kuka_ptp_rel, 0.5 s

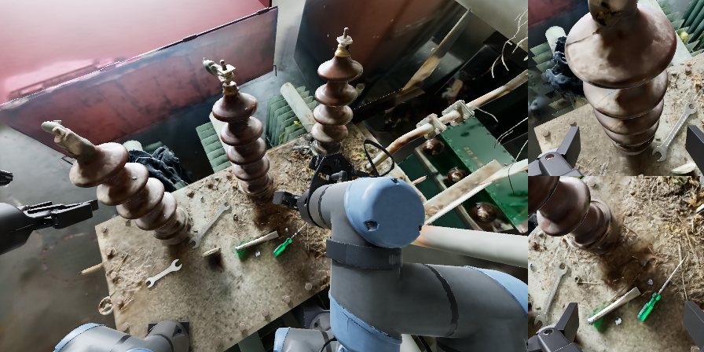R joints 84 -117 112 -101 -81 10, 380 -145 352, 28 12 -95, -25 -95 -19, 88. L joints 73 -127 111 -104 -81 -17, 373 342 436, 51 -1 -86, 2 -100 2, 87. Camera 250 -44 857, 39 -3 -92, -3 -100 2

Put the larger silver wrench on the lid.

R: PTP_REL {A1 17.56, A2 20.79, A3 -2.03, A4 -11.98, A5 -3.59, A6 27.30}
